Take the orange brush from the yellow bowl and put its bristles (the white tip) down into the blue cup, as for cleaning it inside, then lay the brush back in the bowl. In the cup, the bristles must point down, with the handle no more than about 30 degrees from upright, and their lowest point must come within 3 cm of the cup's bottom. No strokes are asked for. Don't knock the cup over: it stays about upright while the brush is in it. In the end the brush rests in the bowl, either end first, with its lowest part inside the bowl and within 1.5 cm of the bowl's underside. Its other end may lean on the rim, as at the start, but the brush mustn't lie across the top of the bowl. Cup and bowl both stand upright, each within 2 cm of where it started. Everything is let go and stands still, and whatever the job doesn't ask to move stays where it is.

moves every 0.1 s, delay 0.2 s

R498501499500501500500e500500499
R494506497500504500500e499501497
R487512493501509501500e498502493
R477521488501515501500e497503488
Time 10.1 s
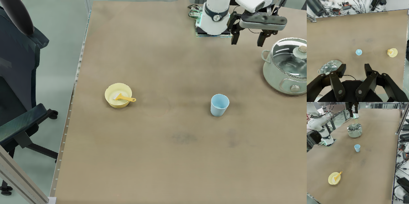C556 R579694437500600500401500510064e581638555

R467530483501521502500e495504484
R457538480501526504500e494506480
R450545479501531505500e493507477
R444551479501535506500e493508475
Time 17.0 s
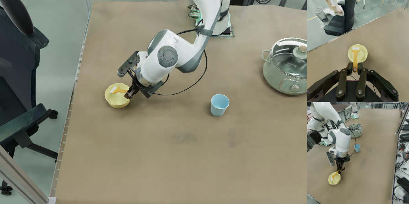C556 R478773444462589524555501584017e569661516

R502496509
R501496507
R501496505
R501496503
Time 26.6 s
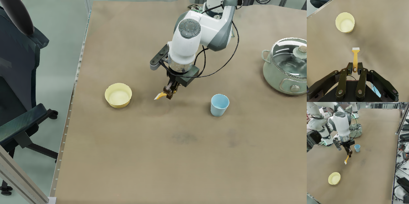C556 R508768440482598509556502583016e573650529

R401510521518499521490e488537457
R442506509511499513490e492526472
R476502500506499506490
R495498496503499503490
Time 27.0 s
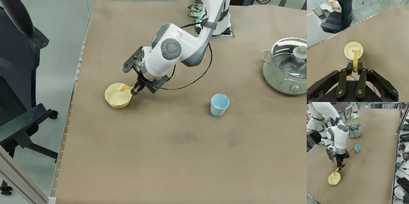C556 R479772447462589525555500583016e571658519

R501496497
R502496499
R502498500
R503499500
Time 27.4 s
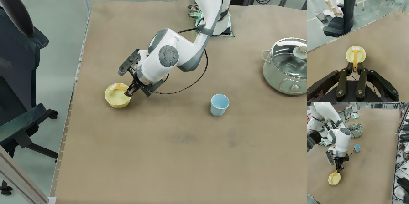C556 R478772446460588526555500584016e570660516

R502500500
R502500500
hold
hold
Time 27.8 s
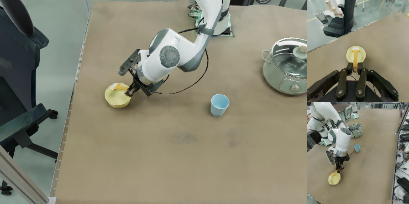C556 R479772446460588526554500584016e570660516

hold
R502511500
R503521500
R503531500
R501539499
R499542498
R498543498
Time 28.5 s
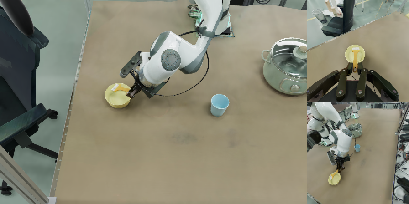C556 R480777447460587528555498584016e570662514

R497536498497500499490
R498529497497500498490
R498520497496500498490
R499513496496500498490
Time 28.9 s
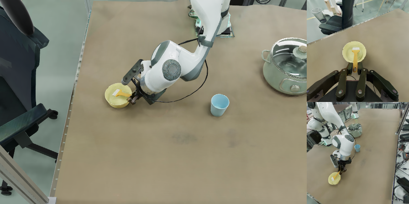C556 R480787447459586529554497584016e570666510

R500509495496501498490
R500507495496501498490
R500507495496500498490
R500507496496500498490
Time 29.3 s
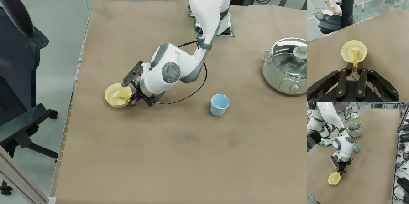C556 R480789447459586529555498584016e570667510

R500507496496500498540
R500506498497500498540
R501503499498500498540
R501499500499500498540
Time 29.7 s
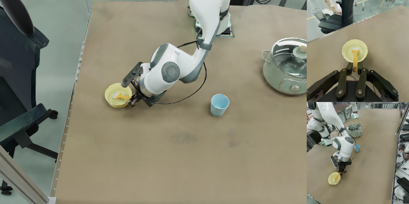C556 R479790446460587527555500584023e569667510

R502487500500499499534
R502475500501499499527
R504461498501499499521
R507450499501499499514
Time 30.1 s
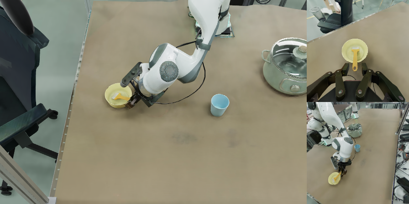C556 R479790446460588526556501583049e569667510

R511443499502499499508
R514442499
R512456502503498500500
R509471504503498500500
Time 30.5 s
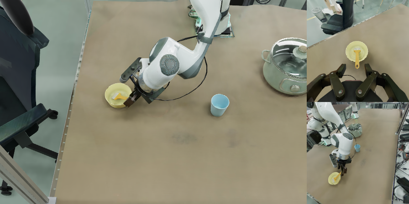C556 R481778443461589524556502583064e570663513

R504484508504498501500
R501490510505499501500
R500492510505499501500
R500492509504499501500
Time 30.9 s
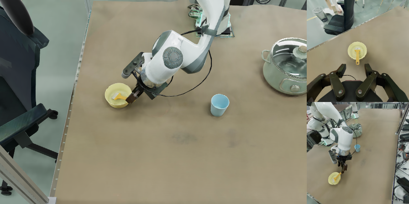C556 R483772442462589524556502583064e571660516

R500492507503499502500
R500493504
R501495503
R502497502
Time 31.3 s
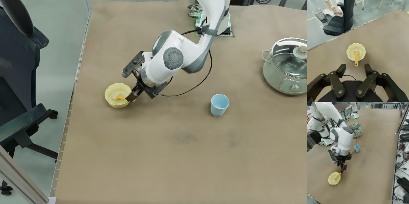C556 R482771444461588526555500584063e571660516

R501499501
hold
hold
hold
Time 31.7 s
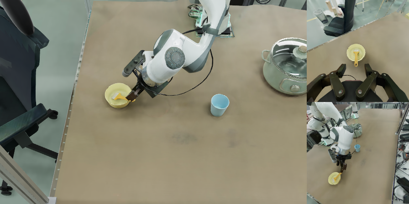C556 R482770444460588527555499584063e572660516

hold
hold
hold
hold
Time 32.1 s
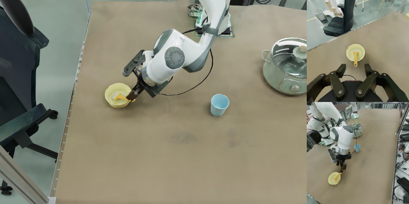C556 R483770444460588527555499584063e572660516

hold
hold
hold
hold
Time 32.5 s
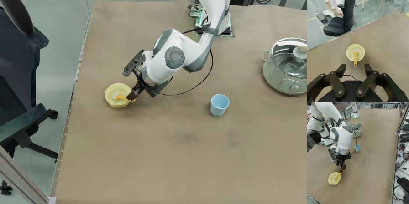C556 R483770444460588527555499584063e572659516

hold
hold
hold
hold
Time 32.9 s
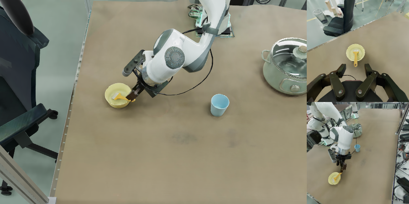C556 R483770444460588527555499583063e572659516

hold
hold
